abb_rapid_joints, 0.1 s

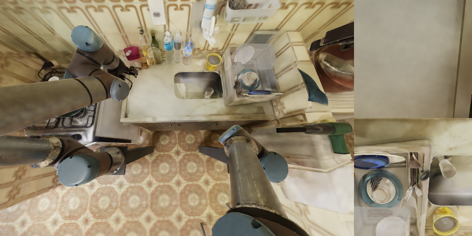R joints 44 -127 112 -94 -71 -42, 369 -446 626, 46 -1 -89, 0 100 -1, 88. L joints 62 -83 126 -145 -83 -28, 512 296 304, 26 1 -97, -1 100 0, 82. Camera 101 -1 857, 24 -1 -97, -1 -100 1
T_ROB_R: MoveAbsJ [44.2,-127.2,111.6,-94.2,-70.8,-42.1], vmax, fine, tool0;
T_ROB_R: g_MoveTo 87.5;
T_ROB_L: MoveAbsJ [61.6,-83.2,126.3,-145.4,-82.9,-27.9], vmax, fine, tool0;
T_ROB_L: g_MoveTo 81.8;

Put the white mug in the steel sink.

T_ROB_R: g_MoveTo 87.6;
T_ROB_L: MoveAbsJ [75.8,-86.6,127.1,-144.3,-86.0,-14.0], vmax, fine, tool0;
T_ROB_L: g_MoveTo 82.2;
